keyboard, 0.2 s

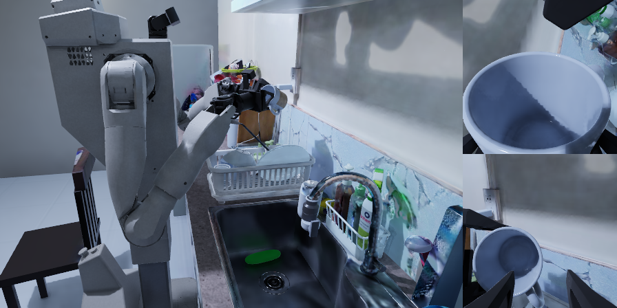R 127 185 1126, 73 -9 67, 68 0 -74, 45. L 163 213 1216, 82 12 -56, -32 90 -29, 78. Camera 826, 0 34 94, 100 0 0

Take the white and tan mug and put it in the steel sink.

R> x1 L> x40
